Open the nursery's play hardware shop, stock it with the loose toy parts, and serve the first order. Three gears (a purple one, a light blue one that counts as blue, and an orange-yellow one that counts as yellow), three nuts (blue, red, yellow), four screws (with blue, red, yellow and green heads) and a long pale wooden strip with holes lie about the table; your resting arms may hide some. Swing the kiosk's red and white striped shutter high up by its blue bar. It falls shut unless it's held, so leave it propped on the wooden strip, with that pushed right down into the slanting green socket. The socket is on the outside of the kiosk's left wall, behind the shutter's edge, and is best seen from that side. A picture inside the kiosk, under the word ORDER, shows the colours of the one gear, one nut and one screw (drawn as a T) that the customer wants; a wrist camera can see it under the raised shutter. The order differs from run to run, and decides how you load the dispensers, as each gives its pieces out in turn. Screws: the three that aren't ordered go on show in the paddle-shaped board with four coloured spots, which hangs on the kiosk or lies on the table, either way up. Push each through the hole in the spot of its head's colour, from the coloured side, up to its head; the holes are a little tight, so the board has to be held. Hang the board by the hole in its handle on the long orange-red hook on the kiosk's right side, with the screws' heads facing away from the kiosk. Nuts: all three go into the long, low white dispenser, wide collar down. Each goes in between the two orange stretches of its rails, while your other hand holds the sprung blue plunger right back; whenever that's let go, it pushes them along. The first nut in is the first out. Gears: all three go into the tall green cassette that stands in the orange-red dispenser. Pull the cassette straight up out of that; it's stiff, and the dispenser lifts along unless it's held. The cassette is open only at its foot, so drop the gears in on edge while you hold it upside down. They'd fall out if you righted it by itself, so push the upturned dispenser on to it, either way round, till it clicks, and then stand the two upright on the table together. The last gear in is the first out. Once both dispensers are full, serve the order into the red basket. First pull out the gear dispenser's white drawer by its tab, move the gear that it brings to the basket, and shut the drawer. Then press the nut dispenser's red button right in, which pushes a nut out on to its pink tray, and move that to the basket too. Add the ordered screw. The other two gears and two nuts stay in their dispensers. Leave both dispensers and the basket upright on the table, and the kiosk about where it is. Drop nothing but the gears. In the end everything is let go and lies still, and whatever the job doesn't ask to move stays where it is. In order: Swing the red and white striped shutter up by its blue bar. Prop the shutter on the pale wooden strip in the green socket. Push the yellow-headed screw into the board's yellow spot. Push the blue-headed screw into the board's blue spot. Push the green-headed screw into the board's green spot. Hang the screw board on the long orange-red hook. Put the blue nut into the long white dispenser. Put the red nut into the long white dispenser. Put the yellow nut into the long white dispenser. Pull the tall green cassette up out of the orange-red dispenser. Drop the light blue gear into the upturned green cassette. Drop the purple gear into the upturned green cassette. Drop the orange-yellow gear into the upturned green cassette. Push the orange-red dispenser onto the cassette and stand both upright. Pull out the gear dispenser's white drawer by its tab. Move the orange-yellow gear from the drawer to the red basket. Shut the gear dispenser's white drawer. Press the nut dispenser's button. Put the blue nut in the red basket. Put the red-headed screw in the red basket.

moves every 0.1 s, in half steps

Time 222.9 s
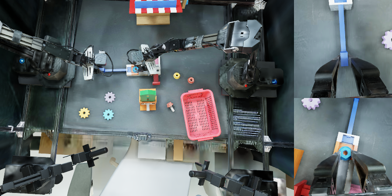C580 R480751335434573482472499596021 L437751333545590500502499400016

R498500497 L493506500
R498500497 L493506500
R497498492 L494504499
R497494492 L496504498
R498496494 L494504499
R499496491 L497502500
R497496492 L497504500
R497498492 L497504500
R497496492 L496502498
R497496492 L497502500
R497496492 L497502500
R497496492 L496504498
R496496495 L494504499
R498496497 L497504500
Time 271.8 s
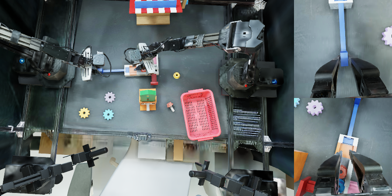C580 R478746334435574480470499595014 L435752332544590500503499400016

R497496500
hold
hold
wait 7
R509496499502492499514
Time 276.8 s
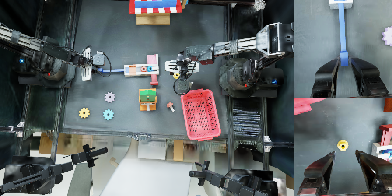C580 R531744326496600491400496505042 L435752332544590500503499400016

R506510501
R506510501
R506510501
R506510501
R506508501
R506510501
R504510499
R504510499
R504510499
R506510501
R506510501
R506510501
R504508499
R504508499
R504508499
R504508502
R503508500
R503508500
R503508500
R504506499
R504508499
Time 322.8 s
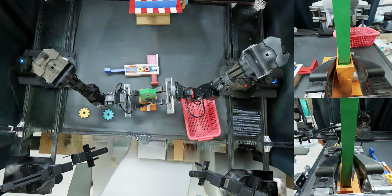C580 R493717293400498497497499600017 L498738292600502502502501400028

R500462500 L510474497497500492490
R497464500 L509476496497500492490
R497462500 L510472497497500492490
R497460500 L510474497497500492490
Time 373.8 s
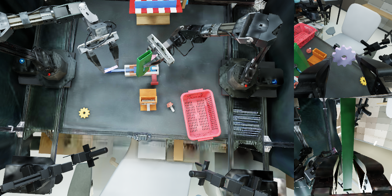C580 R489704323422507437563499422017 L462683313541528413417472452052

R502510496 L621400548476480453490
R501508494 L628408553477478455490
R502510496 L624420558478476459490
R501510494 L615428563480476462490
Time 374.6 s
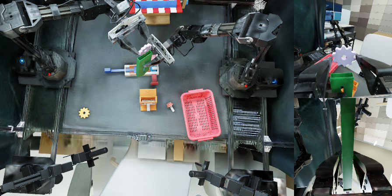C580 R489705323422507437563499422017 L493673326561494421421486440052

R502510496 L505510511500494493490
R501508494 L501504509500496493490
R502510496 L501492509500496493490
R501508494 L500484507503498493490
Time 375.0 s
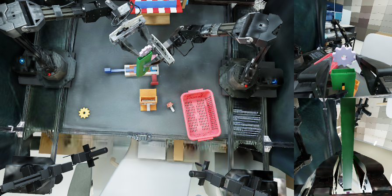C580 R489705323422507437563499422017 L493677326561494421421486440052

R501508494 L501482509503496493490
R502510496 L500480507503496493490
R501508494 L501480509503496493490
R503510493 L501480509503496493490
R501508494 L501480509503496493490
R501508494 L501480509503496493490
R503508493 L501480509503496493490
R501508494 L500480507503498493490
R503508493 L500480507503498493490
R503508493 L499480506501498494490
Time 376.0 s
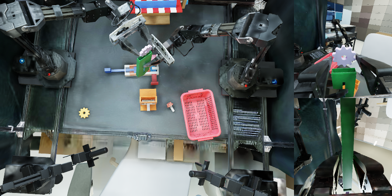C580 R489705323422507437563498422017 L493677327562494422422486440052

R501508494 L500480503503498493490
R501508494 L501482504503498493490
R502508496 L500482503501498494490
R501508494 L500480503501498494490
R501508494 L500480503
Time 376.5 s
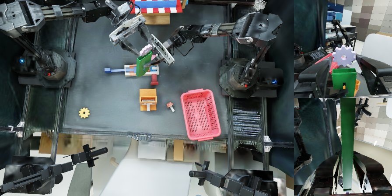C580 R489705323422507437563498422017 L493677327562493422422486439052

R501508494 L498482501503500493490
R501508494 L497484502
R501508494 L498482501
R503506493 L500482503
R502502496 L500484503
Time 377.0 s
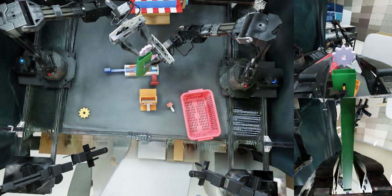C580 R489705323423507437563498422017 L493677327562493422422487439052

R502502496 L500484503
R502504496 L500484503
R502504496 L500482503
R502504499 L500484503
L500484503
R502502496 L500482503
R502504496 L500484503
R502502496 L500484503
L500484503
L500482503
L500484503
L500488503
R502502496 L498490501
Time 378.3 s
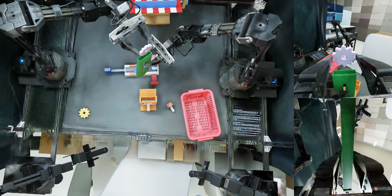C580 R489705323423507437563498422017 L493676327562493422422488439052

L500490503
L500490503
L500494500
L499494498
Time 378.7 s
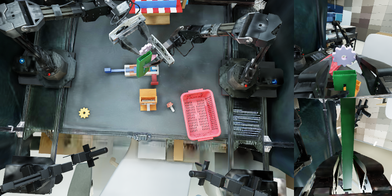C580 R489706323423507437563498422017 L493675327562493422422488439052

L500494500
L500496500
L500496500
L499498498
L499500498
L499506496
L498510494502498499490
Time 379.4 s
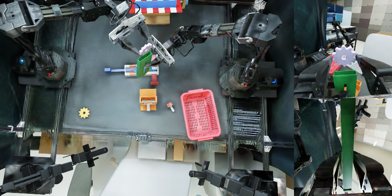C580 R489706323423508437563498422017 L493675327562492422422490439052

L499520491
L497524490502498499490
L499526491
L497528490
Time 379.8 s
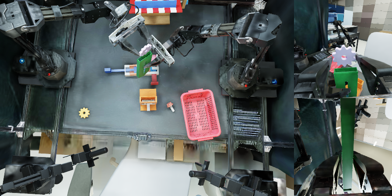C580 R489706323423508437563498422017 L493678327563492423423493437052

L498530487
L499534488
L500534490
L499534491
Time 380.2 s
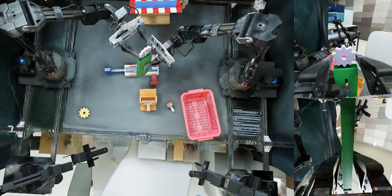C580 R489706323423508437563498422017 L493681327564492423423493437052

L499528491
L497524490
L499522491
L499520491
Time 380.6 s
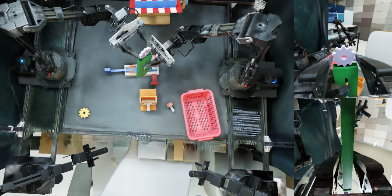C580 R489706323423508437563498422017 L493682327564491423423493437052

L499520491
L499520491
L499516496
L500510500
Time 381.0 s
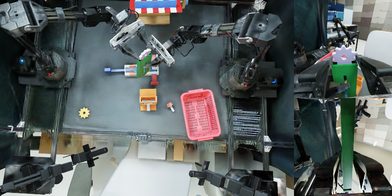C580 R489706323423508437563498422017 L493685326563493423423491437052

L500504500
hold
hold
hold
L500500500499500498514
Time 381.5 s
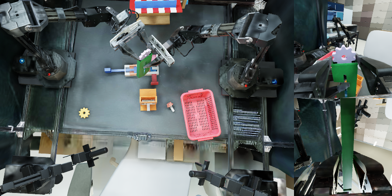C580 R490706323423508437563498422017 L493685326563493423422491438052

L500500500499500498507
L501500502500500500506
hold
hold
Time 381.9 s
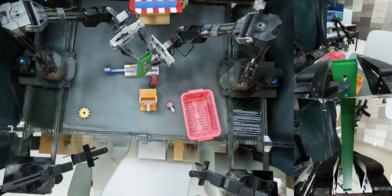C580 R489706323423508437563498422017 L493685326563492422422491438058

hold
L501496502
L500496503
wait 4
L501492502
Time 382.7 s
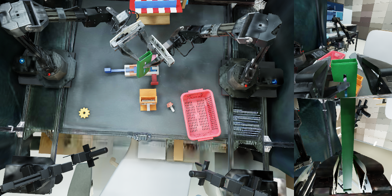C580 R489706323423508437563498422017 L492685326563493422422491438058

L501486502
L501474502
L501460502
L501450502
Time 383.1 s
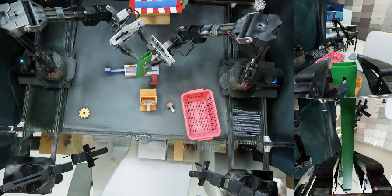C580 R489706323423508437563498422017 L493682326562493422422489438058

L500448500
L500458500
L498466501
L495470486501506502500
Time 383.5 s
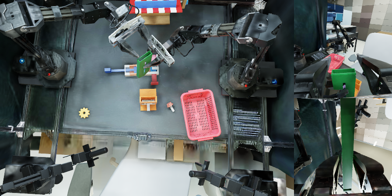C580 R489706323423508437563498422017 L493677326562493422422489439058

L492468471500512507500
L480458438500524520500
L469450409500534530500
L453446388505540541500
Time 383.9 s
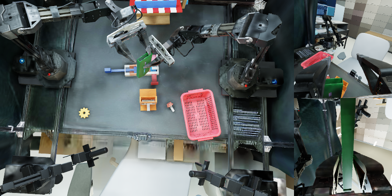C580 R489706323423508437563498422017 L489671316551501414417473451058

L443444383510540547500
L435452389515534551500
L433462398519528553500
L437494407523520555500
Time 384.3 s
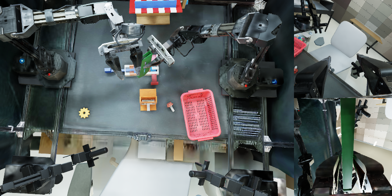C580 R489706323423508437563498422017 L479665297528521406424445465058

L442522416527514554500
L446566426529510553500
L448590432529508550500
L444608437532506548500
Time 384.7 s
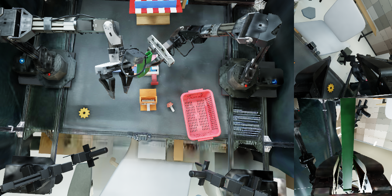C580 R489706323423508437563498422017 L469677283510543410445427459058

L441620442535506549500
L432624448540506548500
L426626452543506545500
L421624463547504540500
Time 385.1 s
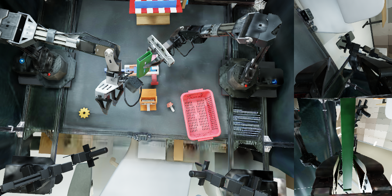C580 R489706323423508437563498422017 L457697274491564423467426442058

L416622469550504538500
L413620482553504533500
L409620487557504531500
L404618500559504524500
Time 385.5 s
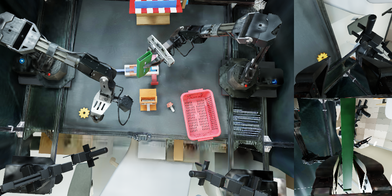C580 R489706323423508437563498422017 L441717270474581447481442421058

L402616512563504519500
L404610525567506511500
L404608535570508504500
L419598539564508496500
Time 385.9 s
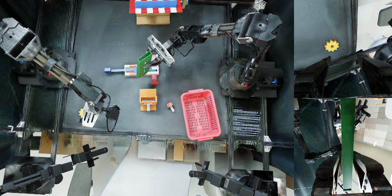C580 R489706323423508437563498422017 L424736273466593483483477404058

L433588541553510491500
L457574533536508491500
L473562524523506494500
L486544515512504496500
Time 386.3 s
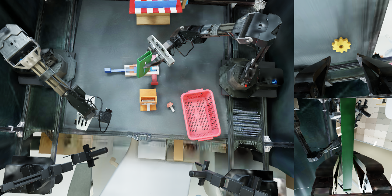C580 R489706323423508437563498422017 L416747277469595503480497402058

L493532510505502496500
L495520506
L496512505
L496508505
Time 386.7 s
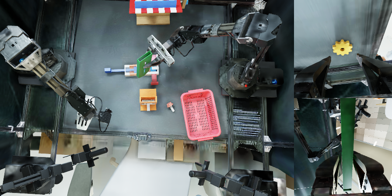C580 R489706323423508437563498422017 L416750278470595504479498402058

L496506505
L496506505
L498506504
L498506504
L498506504
L498506504
L498506504
L495504504
L498502501
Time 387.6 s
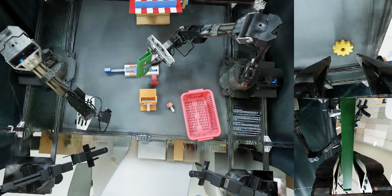C580 R490706323423508437563498422017 L416751278471595505479499402058

L497504502
hold
L500506503
L498512501
L497520502
L494528502
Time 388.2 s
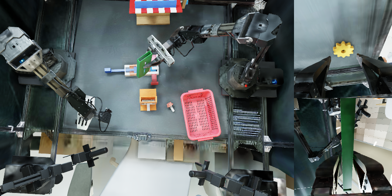C580 R490706323423508437563498422017 L415753279471595505479499402058

L492532503
L492534503
L494526502
L496518501
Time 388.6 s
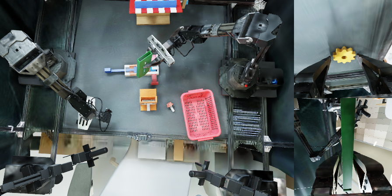C580 R490706323423508437563498422017 L415758279471595505480499402058

L496510501
L497506502
L496504501
L496504501
L497504502
L497504502
L497504502
L496506501
L497504502
L497504502
L497504502
L498504501
L497504502
L497504502501502502481
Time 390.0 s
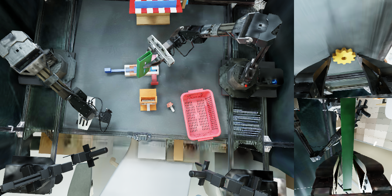C580 R490706323423508437563498422017 L415758279471595505480499402055

L497504502501502502481
L498504504501502502488
L498504504501502502488
L498504504503502500488
L498504504
L498504504
L500504503
L500504503
L498496504
L500486503
L501466502500502500490
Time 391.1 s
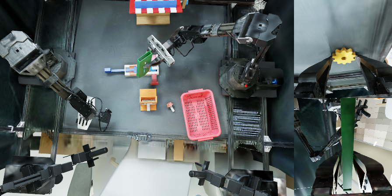C580 R489706323423508437563498422017 L414757279470595506479500402051

L506446498496500501490
L526420496481498501490
L543406498471496504490
L575390508451494501490
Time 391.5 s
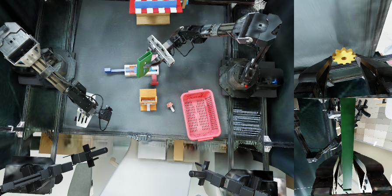C580 R489706323423508437563498422017 L417745280467594496478488403051

L591382516440494499490
L599378527432494488490
L599374534429494480490
L592372542432496468490
